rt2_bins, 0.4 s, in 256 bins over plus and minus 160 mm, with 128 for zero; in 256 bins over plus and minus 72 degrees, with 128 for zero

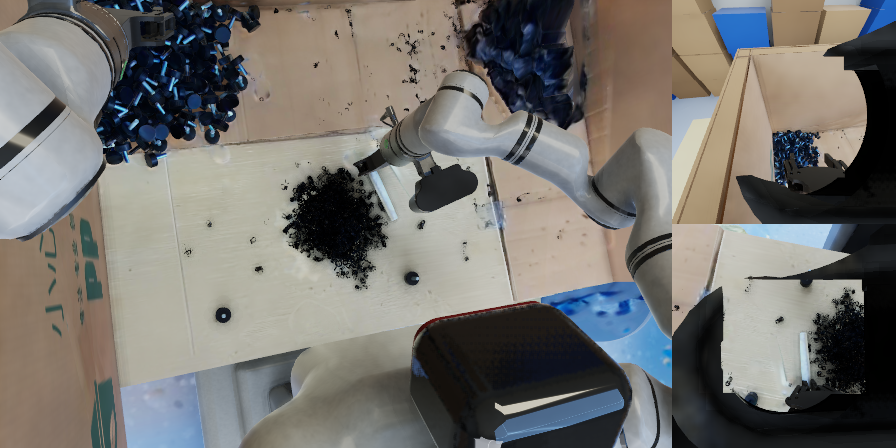R 321 -120 10, -1 0 -100, -24 97 0, 8. L 427 223 372, 56 -9 -82, -14 -99 1, 62. Camera 178 178 857, 6 -25 -97, -16 -96 24

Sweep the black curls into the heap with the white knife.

0 125 137 128 128 128 133 255 128 128 128 128 128 128 0
